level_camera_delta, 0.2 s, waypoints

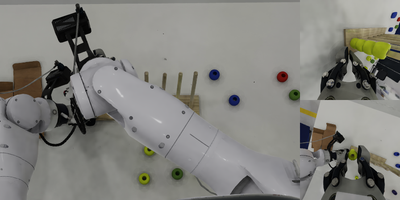R -127 818 385, -23 81 55, 93 1 38, 28. L -147 1034 344, 62 74 26, 77 -64 -1, 0. Camera 1052, 0 94 35, 100 0 0

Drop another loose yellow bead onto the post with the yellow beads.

R500502500500500499506 L500500500501499501500
